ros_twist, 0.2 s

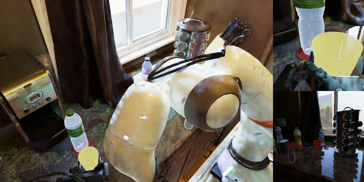R 394 431 59, 82 -52 -24, -54 -84 -3, 71. Camera -7 548 749, 55 -50 -66, -67 -74 0

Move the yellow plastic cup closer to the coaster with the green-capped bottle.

twist: {linear: {x: -0.001, y: 0.001, z: 0.003}, angular: {x: 0.02, y: 0.01, z: 0.00}}
gripper: {position: 0.031}
